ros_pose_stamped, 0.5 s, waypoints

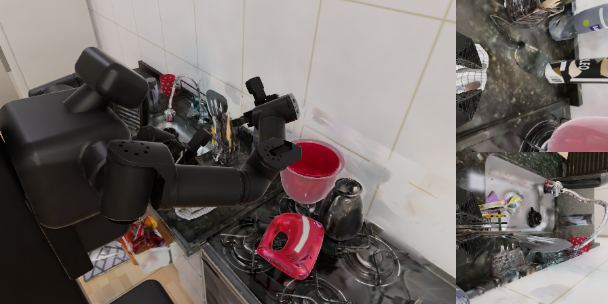R 560 131 226, 2 82 -57, 100 -2 0, 16. L 397 24 100, 71 -10 -70, -14 -99 1, 28. Camera -117 -669 890, 49 62 -61, 78 -63 -1
right_pose: {position: {x: 0.5599, y: 0.1314, z: 0.2256}, orientation: {x: -0.634, y: -0.621, z: -0.330, w: 0.322}}
right_gripper: {position: 0.0157}
left_pose: {position: {x: 0.3972, y: 0.0236, z: 0.1004}, orientation: {x: 0.920, y: -0.063, z: 0.385, w: 0.030}}
left_gripper: {position: 0.0282}

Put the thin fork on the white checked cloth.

right_pose: {position: {x: 0.5592, y: 0.1329, z: 0.2246}, orientation: {x: -0.633, y: -0.623, z: -0.329, w: 0.322}}
left_pose: {position: {x: 0.4031, y: 0.0319, z: 0.1225}, orientation: {x: 0.886, y: -0.066, z: 0.458, w: 0.038}}
left_gripper: {position: 0.0295}
